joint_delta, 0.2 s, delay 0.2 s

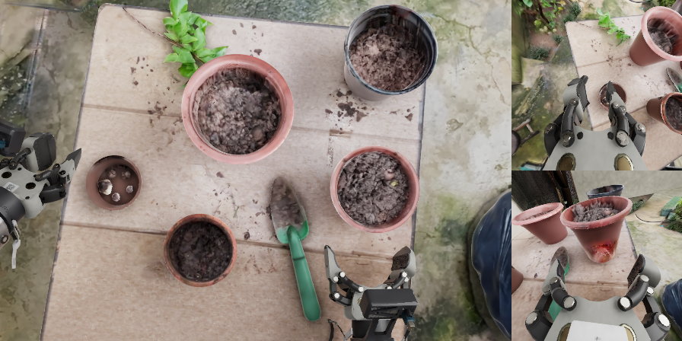R joints -118 -82 73 -96 -81 7 -26, 321 -140 65, 98 14 -11, 13 -98 -14, 119. L joints 99 -88 -118 -110 62 -39 -51, 391 327 118, 75 -31 -59, -25 -95 17, 30. Camera 294 41 891, 14 0 -99, 14 -99 1

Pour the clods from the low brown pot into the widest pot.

R500500500500500500500501 L528502516543527492573499
